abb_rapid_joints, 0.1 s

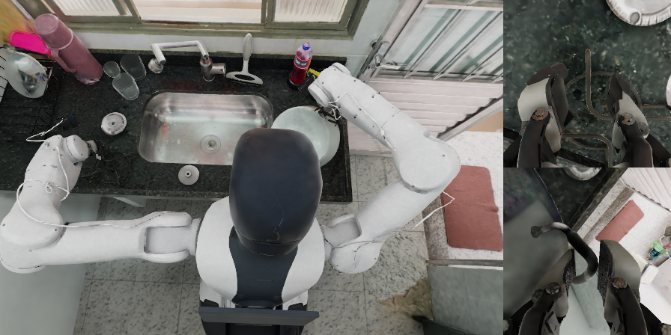R joints 64 -66 -52 -94 26 4 76, 465 -251 196, 23 -31 -92, 63 -68 39, 21. L joints 67 35 -41 -103 -38 5 -29, 324 627 90, 42 20 -88, 43 -90 0, 34. Camera -34 24 1074, 29 1 -96, 4 -100 0
T_ROB_R: MoveAbsJ [63.6,-66.3,-51.9,-94.4,25.7,4.2,76.1], vmax, fine, tool0;
T_ROB_R: g_MoveTo 20.5;
T_ROB_L: MoveAbsJ [66.8,35.1,-40.5,-103.1,-37.7,5.2,-29.1], vmax, fine, tool0;
T_ROB_L: g_MoveTo 33.7;

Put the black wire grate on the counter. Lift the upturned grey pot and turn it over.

T_ROB_R: MoveAbsJ [65.4,-70.9,-49.7,-94.9,20.7,1.7,74.1], vmax, fine, tool0;
T_ROB_R: g_MoveTo 0.0;
T_ROB_L: g_MoveTo 34.3;
